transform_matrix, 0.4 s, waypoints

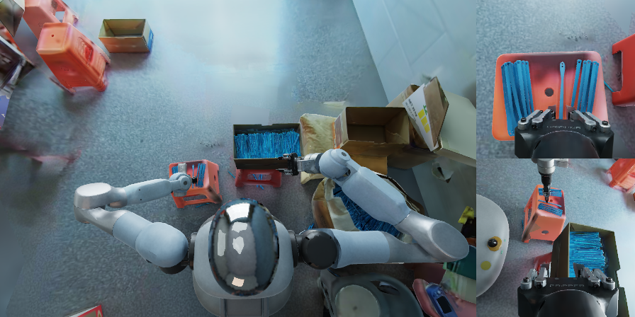R 333 -163 652, 24 51 -82, 95 6 31, 42. L 345 277 333, 26 1 -97, 3 -100 0, 18. Camera 46 3 1677, 30 1 -95, -2 -100 -1
right matrix: -0.207 0.949 0.237 0.333 0.855 0.057 0.515 -0.163 0.475 0.309 -0.824 0.652; gripper: 0.042
left matrix: 0.965 0.025 0.262 0.345 0.024 -1.000 0.007 0.277 0.262 -0.001 -0.965 0.333; gripper: 0.018

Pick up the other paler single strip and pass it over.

right matrix: -0.206 0.949 0.238 0.333 0.856 0.056 0.514 -0.163 0.475 0.310 -0.824 0.652
left matrix: 0.965 0.026 0.260 0.344 0.025 -1.000 0.009 0.278 0.261 -0.002 -0.965 0.323; gripper: 0.020
